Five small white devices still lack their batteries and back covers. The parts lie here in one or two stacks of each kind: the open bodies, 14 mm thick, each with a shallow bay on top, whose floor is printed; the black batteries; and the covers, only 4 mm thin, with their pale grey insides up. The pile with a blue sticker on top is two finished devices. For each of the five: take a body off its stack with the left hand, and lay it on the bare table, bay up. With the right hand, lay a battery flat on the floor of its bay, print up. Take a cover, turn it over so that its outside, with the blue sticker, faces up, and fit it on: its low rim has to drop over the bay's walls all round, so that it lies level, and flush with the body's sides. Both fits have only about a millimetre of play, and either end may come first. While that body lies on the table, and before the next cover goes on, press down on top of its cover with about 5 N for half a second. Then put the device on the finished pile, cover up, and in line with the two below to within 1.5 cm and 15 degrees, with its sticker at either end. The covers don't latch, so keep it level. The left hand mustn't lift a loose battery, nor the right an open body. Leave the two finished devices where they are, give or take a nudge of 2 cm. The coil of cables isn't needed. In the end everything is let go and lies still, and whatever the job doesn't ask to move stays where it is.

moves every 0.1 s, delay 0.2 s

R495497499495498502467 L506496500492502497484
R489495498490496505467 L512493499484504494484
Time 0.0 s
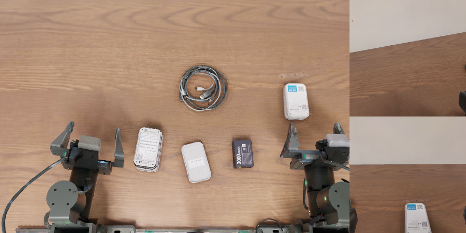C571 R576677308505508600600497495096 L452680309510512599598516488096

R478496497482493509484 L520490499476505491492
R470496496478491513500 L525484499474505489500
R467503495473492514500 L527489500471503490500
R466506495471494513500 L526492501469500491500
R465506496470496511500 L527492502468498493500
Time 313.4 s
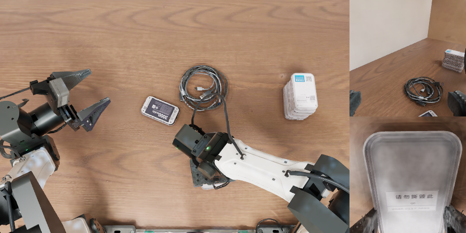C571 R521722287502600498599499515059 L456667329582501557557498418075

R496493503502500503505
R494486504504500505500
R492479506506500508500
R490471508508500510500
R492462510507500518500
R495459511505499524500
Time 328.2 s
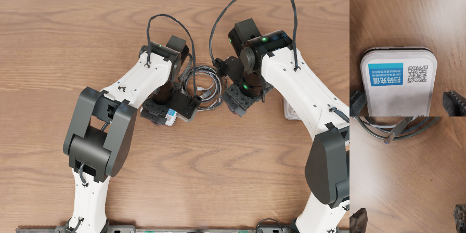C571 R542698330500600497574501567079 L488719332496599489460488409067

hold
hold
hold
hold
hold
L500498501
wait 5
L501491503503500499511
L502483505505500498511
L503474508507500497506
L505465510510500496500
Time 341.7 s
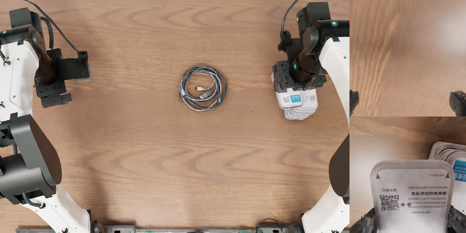C571 R575691338496600504600504508060 L423696342497599511525512404079

R515516499502505498500
R506520496500503498500
R504516494
R505511495
R504507495
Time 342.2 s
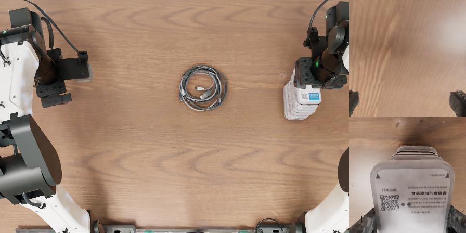C571 R582694340498600508600502499060 L423696342497599511525512404079

R504504496
R504502497
R504502497
R504502497
R504501497
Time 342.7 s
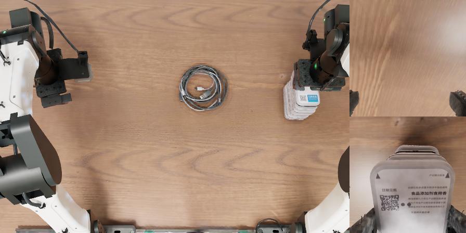C571 R582696339498600507600502499060 L423696342497599511525512404079

R504499498
R503498499
R502497500
R501497500
R501496500
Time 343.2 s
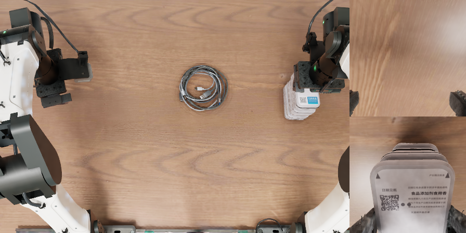C571 R583697339499600506600501498060 L423696342497599511525512404079

R501496500
R500496500
R500497500
R499497500
hold
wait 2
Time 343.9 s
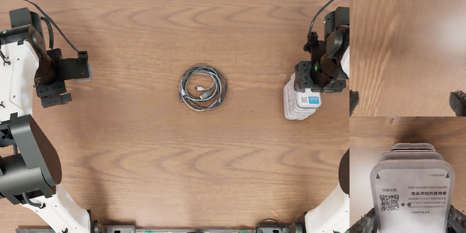C571 R583696339500600507600501498060 L423696342497599511525511404079

hold
R500502500
R500504500499499501500
R500503500
R500503500
R500502500499500500525
R500503500499500500525
R500502500499500501514
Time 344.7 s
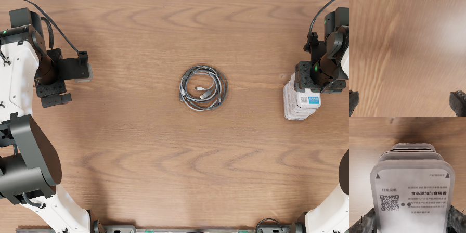C571 R583697339500600507600501498069 L423696341497599511525511404079

R499502500
R499502500
R500502500
R500494501502500500500
R500487501504500499500
R500477501507499499500
R500469501510499499500
R515468496507504499500
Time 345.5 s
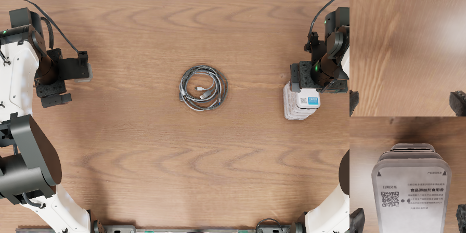C571 R583695339500600509600500498083 L423696341497599511525511404079

R530471490502509500500
R552479484498516500500
R565483483498520500500
R567487482498521501500
R564490483497520501500
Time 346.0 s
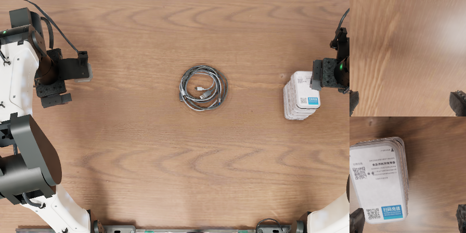C571 R598685333502599511598500480083 L423696341497599511525511404079

R551497488496515502500
R541502491496512502500
R523505497497506502500
R510504501498502501500
R502504503
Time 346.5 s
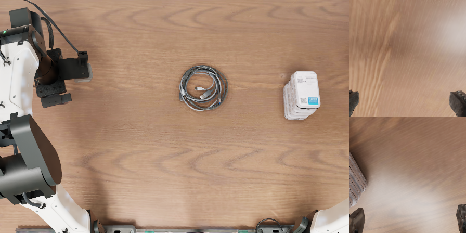C571 R620681326503600509590501457083 L423696341497599511525511404079

R500505503
R500505503
R499505503
R500504503
R500502502
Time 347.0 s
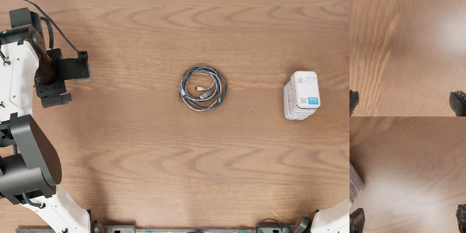C571 R621681326503600508590501457083 L423696341497599511525511404079

hold
hold
hold
hold
hold
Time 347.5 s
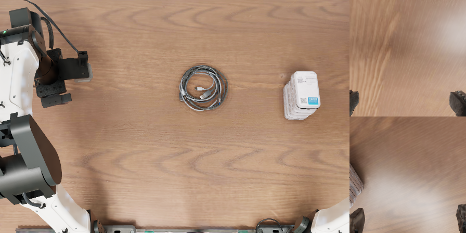C571 R621682327502600507590501457083 L423696341497599511525511404079

hold
hold
hold
hold
hold
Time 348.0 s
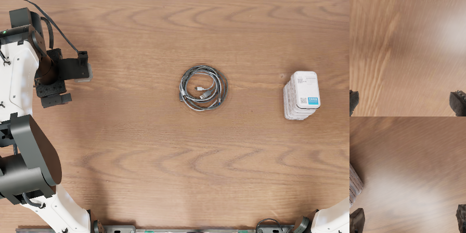C571 R621682327502600507590501457083 L423696341497599511525511404079

hold
hold
hold
hold
hold
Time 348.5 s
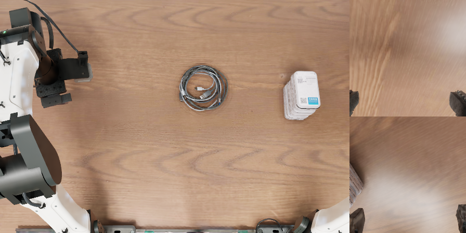C571 R621682327502600507590501457083 L423696341497599511525511404079

done
